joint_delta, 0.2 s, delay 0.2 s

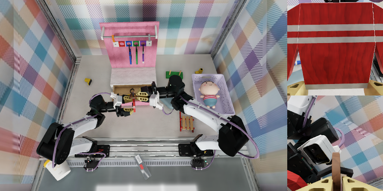R joints 38 75 49 26 -59 -59, 200 28 325, -11 99 0, 51 5 86, 6. L joints -23 71 19 53 63 -1, 201 59 217, 7 -100 1, -100 -7 2, 51. Camera -161 1 954, 50 0 -87, -1 -100 -1

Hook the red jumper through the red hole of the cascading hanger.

R502498490503502272494 L500500500500500500458
